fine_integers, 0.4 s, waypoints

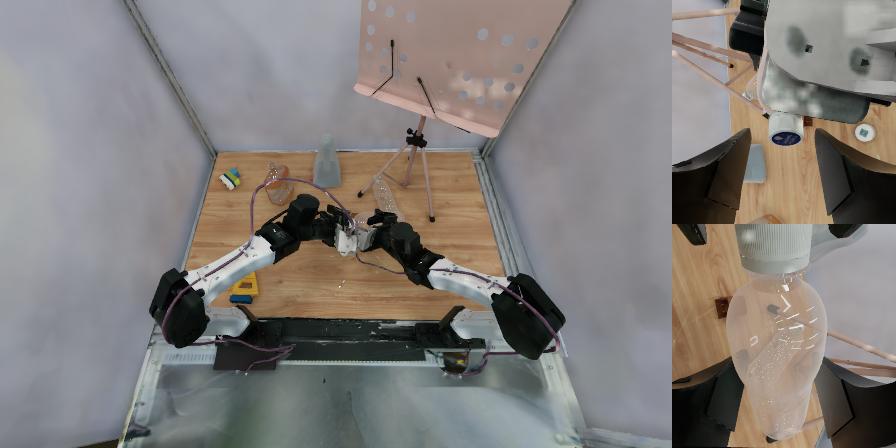R 317 -80 162, 76 57 -32, 52 -23 83, 58. L 280 2 213, 31 -84 -45, -73 9 -68, 58. Camera -146 8 964, 49 3 -87, 1 -100 -3
31734,-7997,16170,15620,17867,16765,5844,27958,192,21287,12836,-21808,15363,5767

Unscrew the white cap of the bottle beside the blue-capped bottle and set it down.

31824,-8042,16278,15616,17808,16803,1749,27852,167,21211,12840,-21805,15300,0
